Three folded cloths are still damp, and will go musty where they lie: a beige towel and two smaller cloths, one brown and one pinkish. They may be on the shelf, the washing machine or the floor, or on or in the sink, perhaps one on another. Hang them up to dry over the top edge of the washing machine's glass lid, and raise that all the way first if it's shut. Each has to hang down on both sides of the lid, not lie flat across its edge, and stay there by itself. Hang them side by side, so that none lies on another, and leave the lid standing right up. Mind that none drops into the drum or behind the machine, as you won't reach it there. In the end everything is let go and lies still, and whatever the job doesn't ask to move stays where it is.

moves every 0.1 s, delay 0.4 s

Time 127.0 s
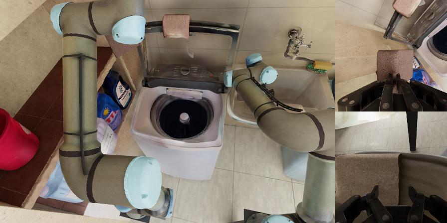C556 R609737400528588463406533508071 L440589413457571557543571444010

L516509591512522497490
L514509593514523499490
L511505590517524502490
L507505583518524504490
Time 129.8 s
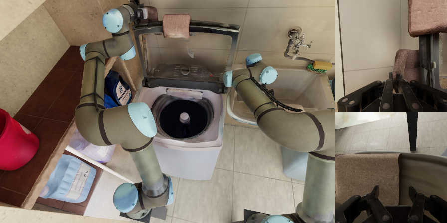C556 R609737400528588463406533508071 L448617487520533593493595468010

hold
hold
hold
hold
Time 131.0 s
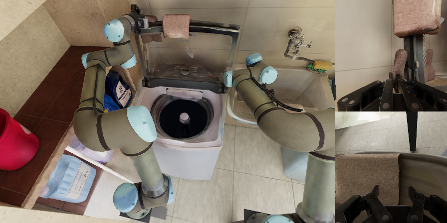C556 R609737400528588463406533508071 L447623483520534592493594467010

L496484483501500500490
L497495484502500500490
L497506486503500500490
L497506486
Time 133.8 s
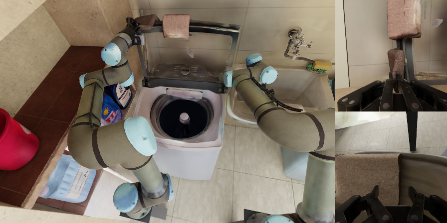C556 R609737400528588463406533508071 L444625466520520596495598481010

L501505501
L501505502
L500505501
L500505501
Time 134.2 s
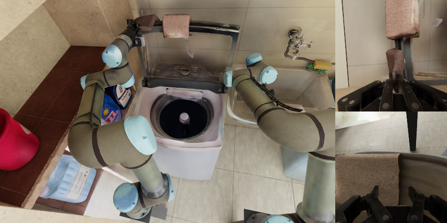C556 R609737400528588463406533508071 L444627466520520596495598481010

L500505501
L500504501
L500505501
L500505501
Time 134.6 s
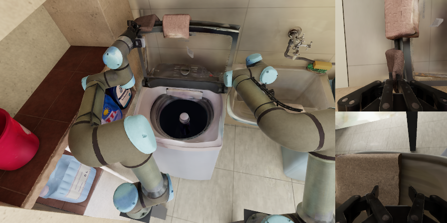C556 R609737400528588463406533508071 L444628466520518596496598482010

L500505501501500500490
L500505501
L500504501
L500503501
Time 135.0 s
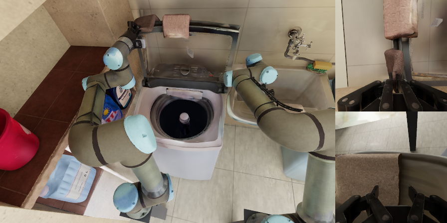C556 R609737400528588463406533508071 L444629466520518596496598482010

L500503501
L500503501
L501502501
hold
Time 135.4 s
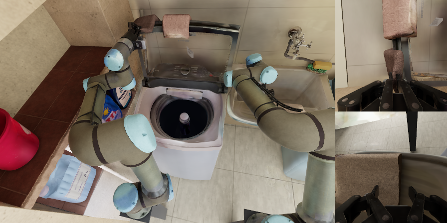C556 R609737400528588463406533508071 L444630467520517596496598483010

hold
hold
hold
hold
hold
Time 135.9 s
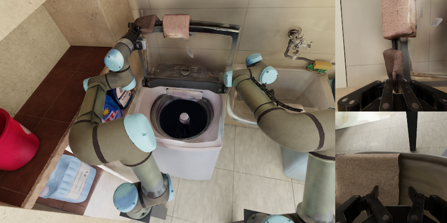C556 R609737400528588463406533508071 L444630467520518596496598483010

hold
L500506501498500500490
L500511501497500500490
L500515502496500501490
L500514501496500501490
L501513501496500501490
L501512501497500500490
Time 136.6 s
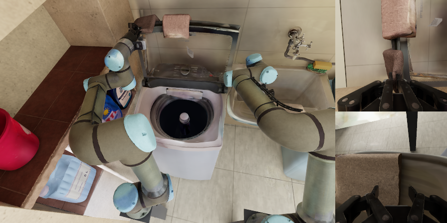C556 R609737400528588463406533508071 L444631467520519596496598482010

L501509501
L500509501498500500490
L500508501
L500508502497500501490
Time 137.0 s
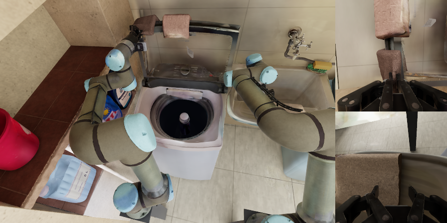C556 R609737400528588463406533508071 L444636467520523595495597477010

L500507502
L500506502
L500505502
L500506502499500500490
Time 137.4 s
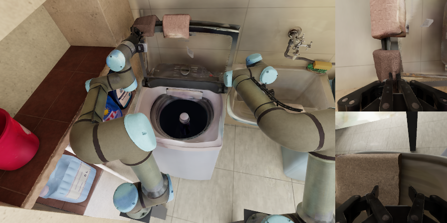C556 R609737400528588463406533508071 L444639468520525595495597475010

L500506501
L500505501498500500490
L500504501
L500504501
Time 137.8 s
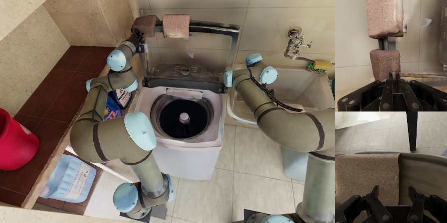C556 R609737400528588463406533508071 L444641469520527594494596474010

L500503501
L500503501499500500490
L500504501
L500504501
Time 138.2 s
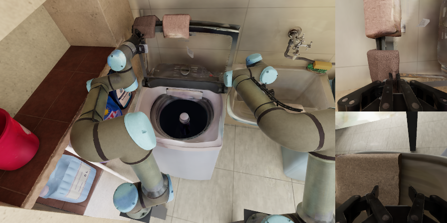C556 R609737400528588463406533508071 L444643469520528594494596472010

L500502501
L500502501499500501490
L500503501
L500503501
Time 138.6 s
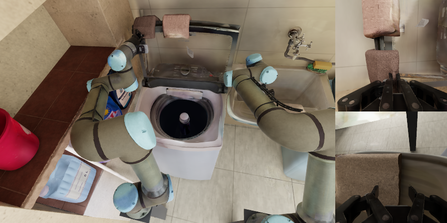C556 R609737400528588463406533508071 L444644469520529594495596471010

L500502501
L500502500
hold
hold
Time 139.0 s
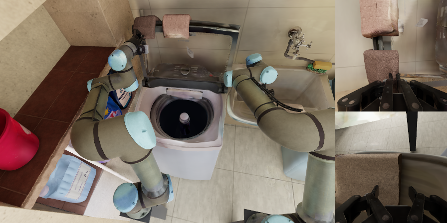C556 R609737400528588463406533508071 L444645470520530593494595470010

hold
hold
L500500500499500500540
L500500500499500500540
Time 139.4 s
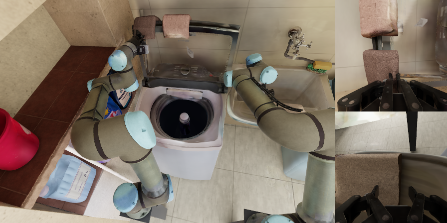C556 R609737400528588463406533508071 L444645470520530593494595471010

L500499500500500500540
L500498500501500500529
L500499500500500500517
L500501500499500500505
hold
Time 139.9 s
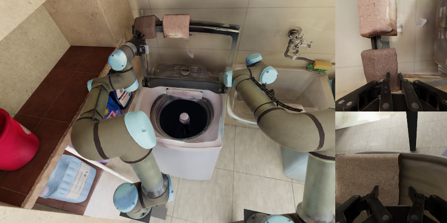C556 R609737400528588463406533508071 L444646470520531593494595470027

hold
hold
hold
hold
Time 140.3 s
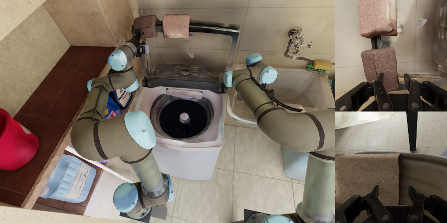C556 R609737400528588463406533508071 L444646470520531593494595469050

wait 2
L499488488
L498476477
L497467468
L496468469
L496468468
L496468468
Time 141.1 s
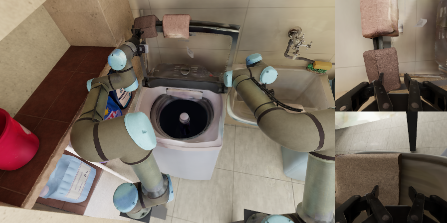C556 R609737400528588463406533508071 L444643468520531593494595470050

L497481480
L498493492
L499503501
L499503501
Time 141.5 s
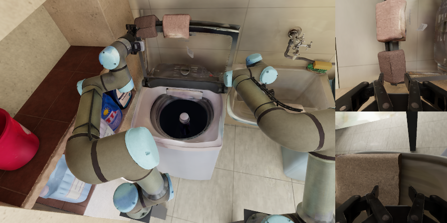C556 R609737400528588463406533508071 L443630456520531593494595470050

L499502501
hold
hold
hold
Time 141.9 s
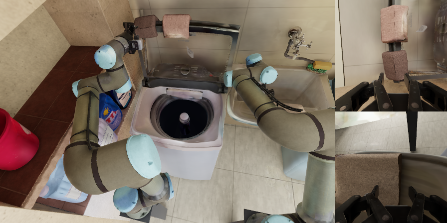C556 R609737400528588463406533508071 L443626452520531593494595470050

hold
R501501500500500499481
R501502500499500499481
R501503500499500500481
R500504500
R500503500
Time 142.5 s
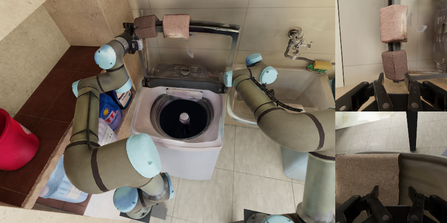C556 R609737400528588463406533508071 L443627452520531593494595470050

R501504500
R501504499
R501504499
R501504499
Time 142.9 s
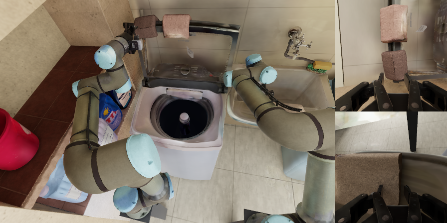C556 R610738400528588462406534508051 L443627453520531593494595470050

R502504499
R502504499
R501504499
R501504500500501499500
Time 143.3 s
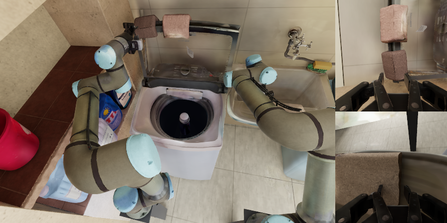C556 R610739400528588462406534508051 L443627453520531593494595470050

R501504500
R501504500
R501504500
R501504499
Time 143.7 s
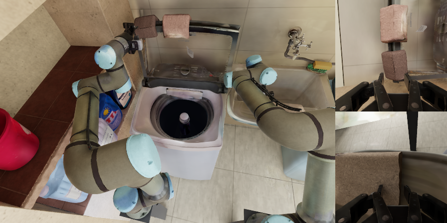C556 R610740400528588462406534508051 L443627453520531593494595470050

R501504499
R501504499
R501504499
R501504499
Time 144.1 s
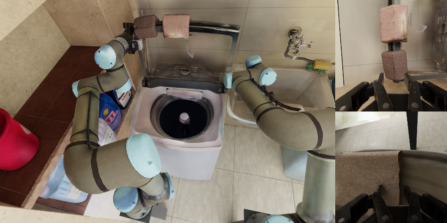C556 R610741400529588462406534509051 L443627453520531593494595470050

R501503499
R501503499
R500504498
R500504498
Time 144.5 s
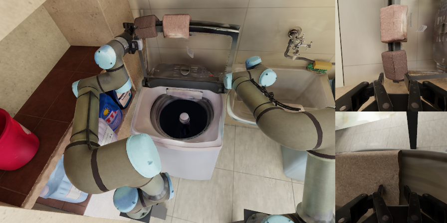C556 R610741399529588462406534509051 L443627453520531593494595470050

R500503499
R500503499
R500503499
R500504499
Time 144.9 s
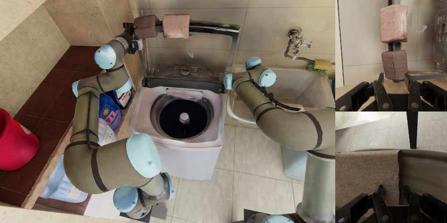C556 R610742399529588462406534508051 L443627453520531593494595470050

R500503499
R500503499
R500504499
R500504499
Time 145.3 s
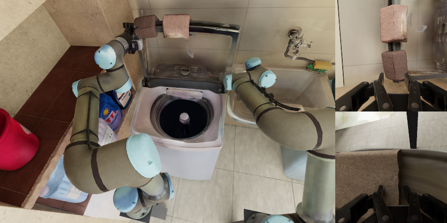C556 R610743399529588462406534508051 L443627453520531593494595470050

R500504499
R500503499
R500500500
hold
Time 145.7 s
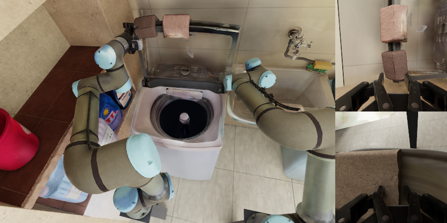C556 R611744399529588462406534509051 L443627453520531593494595470050

R500499500
hold
R500499500500500500460
R500500500500500500460
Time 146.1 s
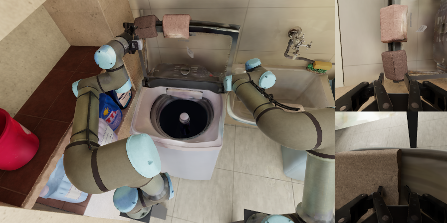C556 R611744399529588462406534509051 L443627453520531593494595470050

R500500500500500500460
R499500500500500500466
R500500500500500500475
R500500500500500500476
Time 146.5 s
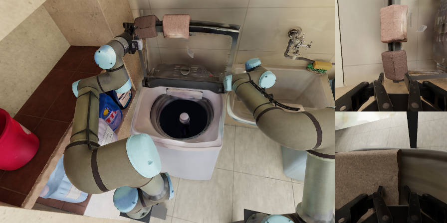C556 R611744399529588462406534508043 L443627453520531593494595470050

R500500500500500500477
R500500500500500500478
R500500500500500500478
hold
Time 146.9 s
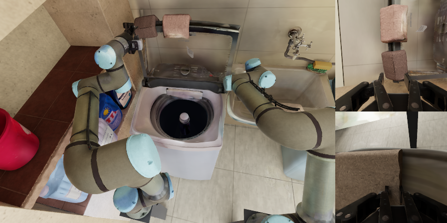C556 R610744399529588462406534508024 L443627453520531593494595470050

R500500500500500500480
R500500500500500500481
R500500500500500500481
R500500500500500500482
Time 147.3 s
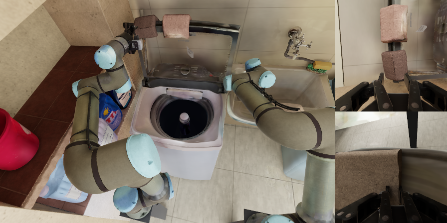C556 R610744399529588462406534508021 L443627453520531593494595470050

R500500500500500500483
R500500499500500500483
R500501499
R500501499
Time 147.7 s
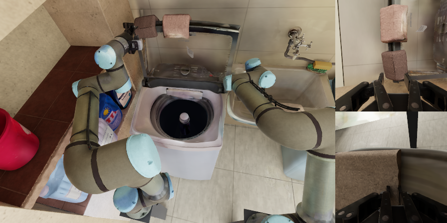C556 R610744399529588462406534508018 L443627453520531593494595470050

R501500499
R501500499
hold
R500500500
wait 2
R500500500500500500486
R500500500500500500487
R500499500500500500487
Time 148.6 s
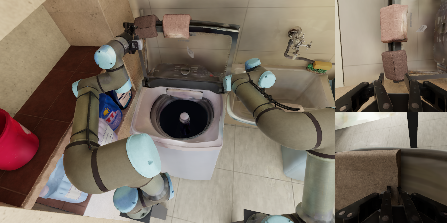C556 R610744399529588462406534508015 L443627453520531593494595470050

R499498501
R499498501
R499499500500500500490
R499500500500500500490
R499500500500500500490
hold
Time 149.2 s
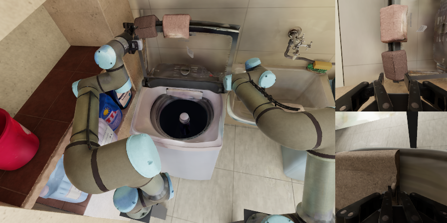C556 R610743399529588462406534508011 L443627453520531593494595470050

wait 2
R499477499505498495491
R498455498510496490491
R497437497514495486491
R497437498513495486491
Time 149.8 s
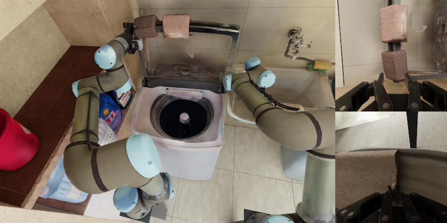C556 R610743399529588462406534508010 L443627453520531593494595470050

R496438498513495487491
R495438499513495487491
R493438500512492488491
R491438501509489489491
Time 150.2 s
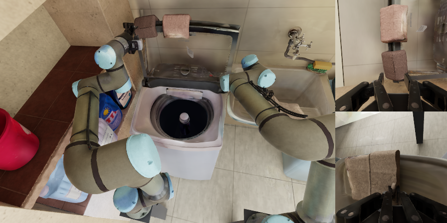C556 R609728398541587474411545509010 L443627453520531593494595470050

R489439502506486490491
R487440503504485491491
R485440505504484492491
R485439506504484492491
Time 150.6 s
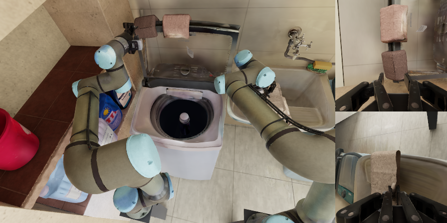C556 R607705398556582492418557510010 L443627453520531593494595470050

R484439506504484492491
R484439506504485492491
R484439506504484492491
R484439506504484492491
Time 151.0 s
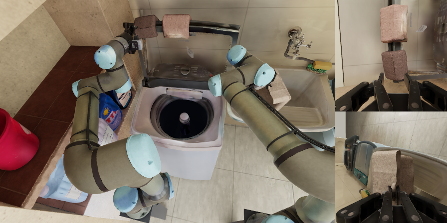C556 R602684400565575508425566498010 L443627453520531593494595470050

R484439506504484491491
R484439506505485492491
R484439506505484492491
R484438505504484492491
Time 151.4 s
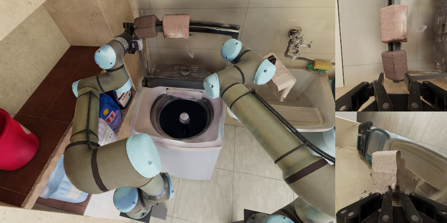C556 R596662402569568525433573487010 L443627453520531593494595470050

R484438505504484491491
R484438505504485492491
R484439505504484492491
R484439505504484492491
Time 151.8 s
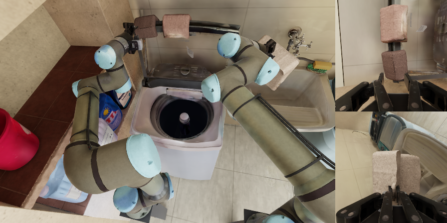C556 R590640404569558543445581478010 L443627453520531593494595470050

R484439505504484491491
R484439505504485492491
R484439505504485492491
R484439505504484492491
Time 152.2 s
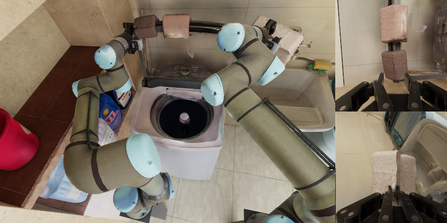C556 R583618407564549559459587472010 L443627453520531593494595470050

R490461503503490494491
R496483501501496498491
hold
hold
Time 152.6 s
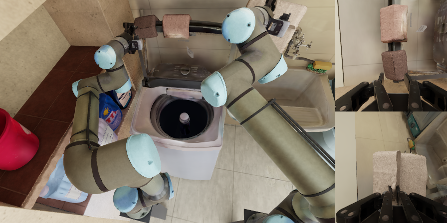C556 R577597409556539573475592470010 L443627453520531593494595470050

hold
hold
hold
hold
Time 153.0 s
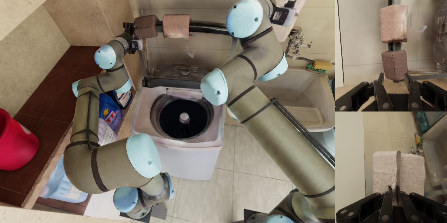C556 R575590409552536577479593470010 L443627453520531593494595470050

hold
R498499504
R490496516500497500491
R479493534500494501491
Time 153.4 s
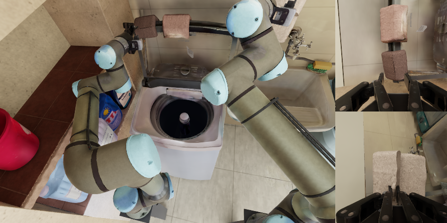C556 R575590409552536577479593470010 L443627453520531593494595470050

R468491553500491502491
R461492566500490502491
R458494576501488501491
R457497580502487499491
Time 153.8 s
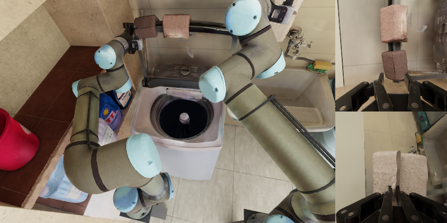C556 R573589413551536578480593470010 L442627453520531593494595470050

R459500580504486498491
R463504576505486497491
R469507567505487497491
R476508556505489497491
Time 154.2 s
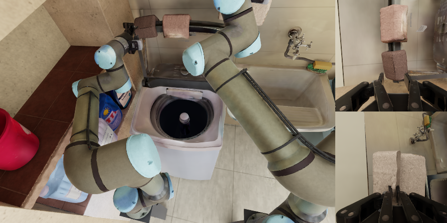C556 R559585437539536584482593468010 L442627453520531593494595470050

R482508541504492497491
R490506526503495498491
R495503511
R499501503
